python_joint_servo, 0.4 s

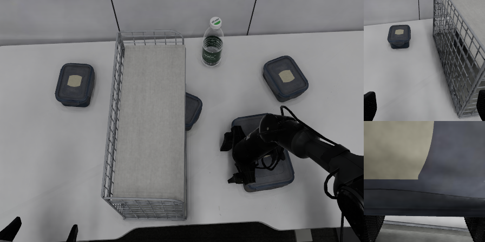R joints 24 111 -61 30 43 83, 292 -100 48, -5 36 -93, -99 -15 -1, 78. L joints -3 0 -29 -8 61 8, 112 277 260, 86 -14 -49, -16 -99 0, 99. Camera 20 30 937, 41 -1 -91, -3 -100 0
right.servo_j([0.421, 1.939, -1.060, 0.520, 0.754, 1.444])
right.gripper.move(0.078)
left.servo_j([-0.048, -0.001, -0.514, -0.147, 1.072, 0.146])
left.gripper.move(0.099)

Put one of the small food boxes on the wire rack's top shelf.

right.servo_j([0.393, 1.846, -1.102, 0.457, 0.898, 1.475])
right.gripper.move(0.077)
